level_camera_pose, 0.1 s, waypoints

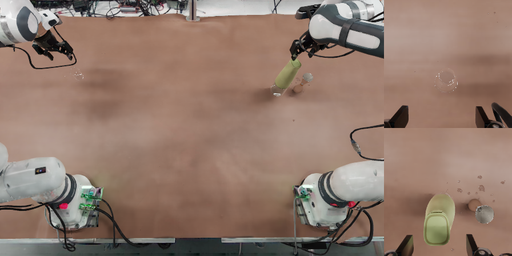R 441 764 586, 0 100 0, 98 0 20, 65. L -603 873 660, 0 100 0, 100 0 1, 81. Camera 1043, 0 94 34, 100 0 0
R610691396500600500598500520065 L349718415500600500600500501081

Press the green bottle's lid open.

R611691396500600500598500520064 L349718415500600499600500500081
